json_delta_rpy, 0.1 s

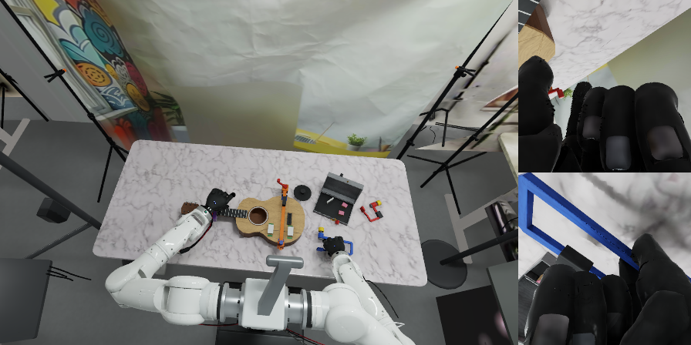R 304 -296 49, 0 31 -95, -99 12 3, 6, tips 28 -146 201, 33 -143 182, 12 -122 113, 25 -126 115, 25 -115 98. L 472 198 162, 21 -42 -88, 91 -25 34, 35, tips -19 146 192, -7 180 197, -9 130 109, -4 126 98, 9 126 85. Camera -80 13 1416, 50 3 -87, 7 -100 0

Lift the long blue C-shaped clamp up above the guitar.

{"right": {"position": {"x": 0.0, "y": 0.7, "z": 0.3}, "rotation": {"roll": 0.0, "pitch": -0.1, "yaw": 0.2}, "grip": 0.00}, "left": {"grip": 0.39}}
